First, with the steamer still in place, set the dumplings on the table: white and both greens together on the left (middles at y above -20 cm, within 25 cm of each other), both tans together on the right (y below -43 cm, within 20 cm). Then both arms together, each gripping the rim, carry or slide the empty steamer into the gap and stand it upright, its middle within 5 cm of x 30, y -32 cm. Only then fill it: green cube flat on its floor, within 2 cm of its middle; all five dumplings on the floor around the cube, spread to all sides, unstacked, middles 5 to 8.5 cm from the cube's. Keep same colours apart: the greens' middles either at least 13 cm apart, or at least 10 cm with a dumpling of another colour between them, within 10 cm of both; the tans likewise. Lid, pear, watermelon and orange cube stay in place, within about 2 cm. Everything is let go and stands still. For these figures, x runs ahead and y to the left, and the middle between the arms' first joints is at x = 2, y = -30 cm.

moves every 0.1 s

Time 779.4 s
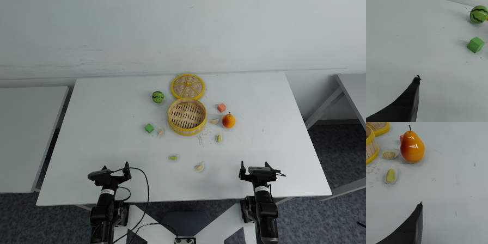C559 R574721329507540592600497494100 L419718325495539592598482512100

R501496514494500500460
R502492528489500501460
R503484540488500501469
R503479543486500501489
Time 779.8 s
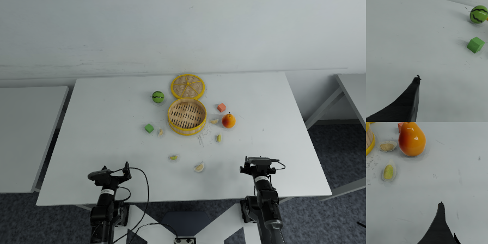C559 R574720336506553584600497495056 L419718325495539592598482512100

R503481541482500501500
R488486526480499504500
R473492511478498507500
R464497500477498508500
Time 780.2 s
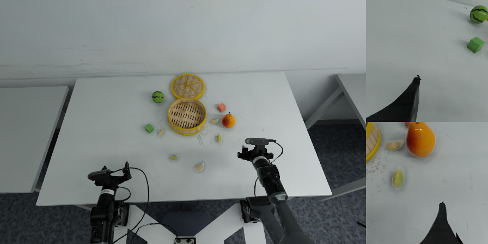C559 R569715345501570571600502497055 L419718325495539592598482512100

R463497496476499508500
R461497496476498508500
R460496496477498509500
R457496495477498510500
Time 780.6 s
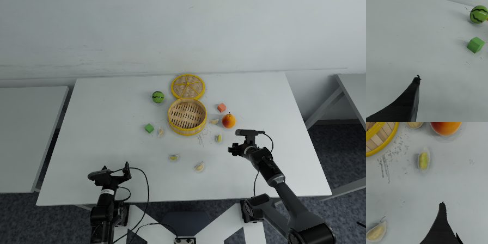C559 R556713344492586551599510498055 L419718325495539592598482512100

R457496495477498510500
R471498495484498507500
R474498495485498506500
R474498496485498506500
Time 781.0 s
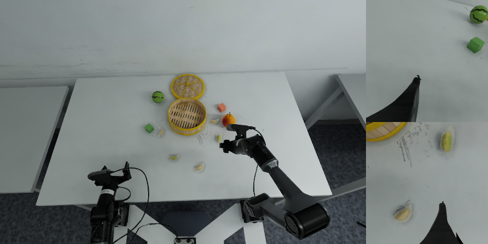C559 R546712343484593533598518496055 L419718325495539592598482512100

R473497497486497506500
R480498497490497504500
R484499496491498503500
R485499497492498503500
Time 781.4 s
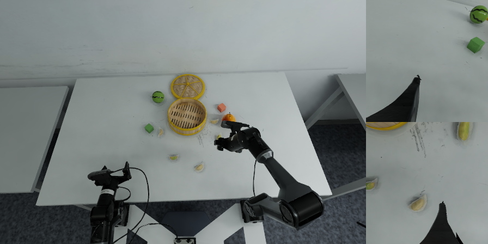C559 R540712343479595522597522495055 L419718325495539592598482512100

R486499497492498503500
R486499497493498503500
R488499497494498502500
R489499497494498502500
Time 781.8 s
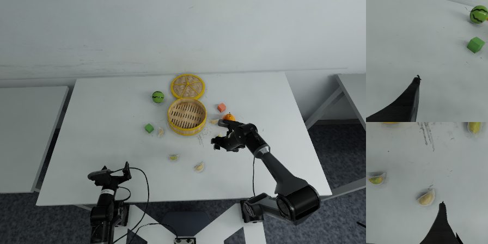C559 R536711343476596516597525495055 L419718325495539592598482512100

R489499497494498502500
R489499497494498502500
R492499498496498502500
R495500498497498501500
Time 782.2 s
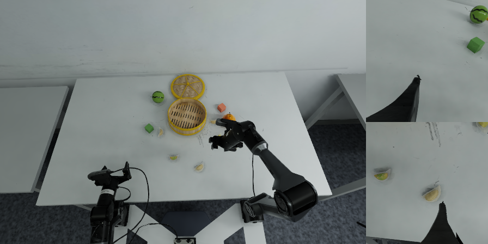C559 R534711342474596512596527494055 L419718325495539592598482512100

R498500498
R498500498
R499500499
hold
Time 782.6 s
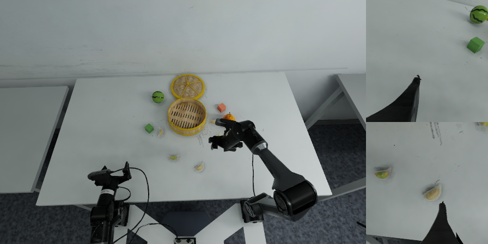C559 R533711342474596510596527495055 L419718325495539592598482512100

hold
hold
hold
hold
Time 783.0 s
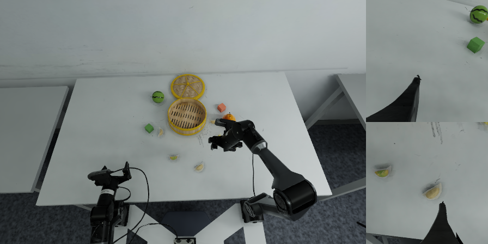C559 R533711342474596509596527495055 L419718325495539592598482512100

R502509509500503497500
R505517518501505494500
R507523525502507492500
R509525530503508491500
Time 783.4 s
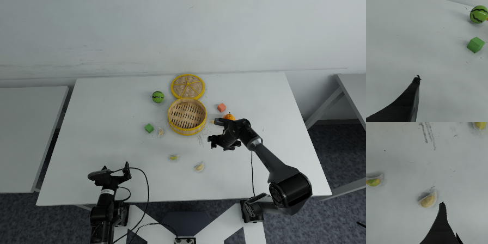C559 R534716346480598509597521491055 L419718325495539592598482512100

R510524532504508491500
R510524532504507491500
R509524532504507491500
R509524532505507491500
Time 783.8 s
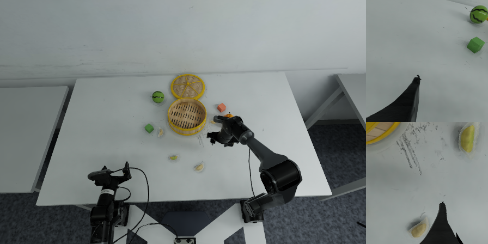C559 R537725355491599511598511484055 L419718325495539592598482512100

R509522530505507491500
R508518527505506492500
R506514523504505494500
R504508516504503496500
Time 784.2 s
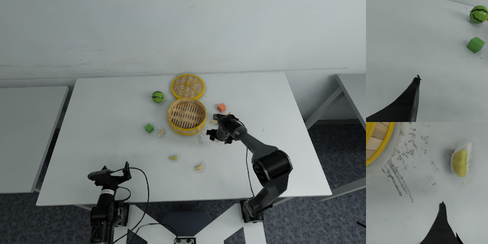C559 R539732362500599513597503478055 L419718325495539592598482512100

R503507514504502497500
R503506513504502497500
R503506513503502497500
R502505512503502497500
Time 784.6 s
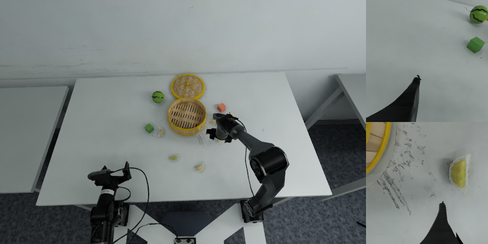C559 R540735365503599514597500476055 L419718325495539592598482512100

R502505511503502498500
R502505511503502498500
R502505511503502498500
R502503509503501498500
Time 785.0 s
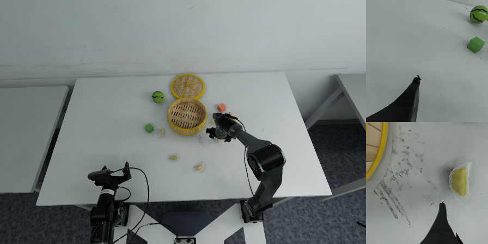C559 R541737367506599515596498474055 L419718325495539592598482512100

R501500507503500499500
R501499505503500499500
R500499505
R500499505
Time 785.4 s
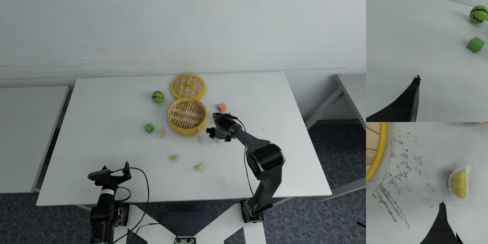C559 R541737367506599515596498473055 L419718325495539592598482512100

R500499504
R500499503
R500499502
hold
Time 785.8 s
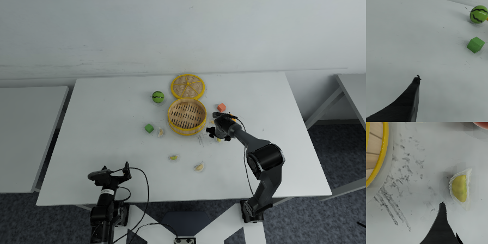C559 R541737368507598517596498473055 L419718325495539592598482512100

hold
R500509502500498500500
R501516504500496500500
R501521505500494500500
